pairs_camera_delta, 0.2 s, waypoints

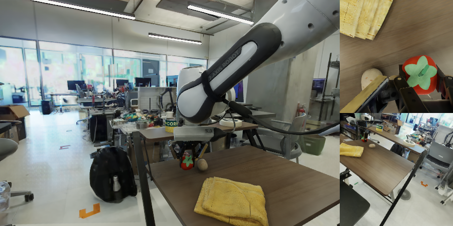R 63 187 621, -1 95 32, -100 2 -8, 40. Camera 332, 2 -99 -16

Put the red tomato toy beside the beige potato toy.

position x=-11 y=+14 z=+7 rotation rx=+0.8 ry=-4.3 rz=+0.6 grip=-40
